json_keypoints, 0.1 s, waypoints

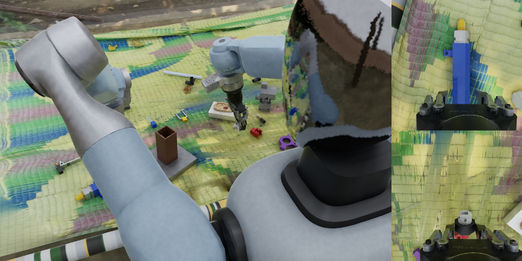R 624 -189 56, 1 -26 -97, 100 4 0, 36. L 556 249 66, -1 4 -100, 96 29 0, 51. Camera -243 272 883, 71 -24 -66, -32 -95 0
{"right": {"points": [622.0, -158.1, 172.4, 595.9, -190.3, 56.4, 651.4, -188.2, 56.6]}, "left": {"points": [557.2, 244.1, 185.9, 589.9, 259.3, 66.0, 521.9, 238.8, 66.0]}}

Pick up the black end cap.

{"right": {"points": [624.0, -159.3, 158.7, 612.8, -190.4, 42.9, 632.8, -191.0, 42.8]}, "left": {"points": [558.1, 246.0, 189.3, 590.2, 260.5, 69.2, 522.1, 239.4, 69.5]}}
